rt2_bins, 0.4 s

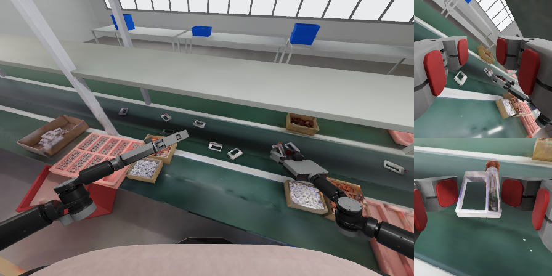R 602 -444 90, 90 5 -44, 3 -100 -5, 33. L 529 106 292, 63 -77 -11, -48 -50 72, 46. Base. Camera 80 2 751, 68 -1 -73, 0 -100 1

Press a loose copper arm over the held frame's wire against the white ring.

0 129 124 124 127 131 125 198 128 128 128 128 128 128 145 128 128 128
